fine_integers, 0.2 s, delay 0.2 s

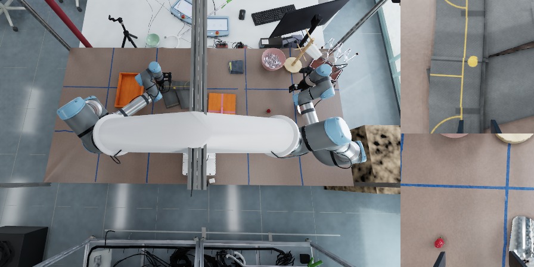R 465 -706 227, 2 9 -100, 5 -99 -9, 87. L 584 310 51, 0 0 -100, -100 -6 0, 40. Camera -175 -30 1576, 23 1 -97, 1 -100 -1
46490,-70602,22663,-30461,-677,-404,8723,58379,30951,5091,-22869,21539,23,4022

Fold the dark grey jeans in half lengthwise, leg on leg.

46489,-70599,22665,-30460,-676,-404,8717,58387,30952,4459,-22858,21552,26,3980
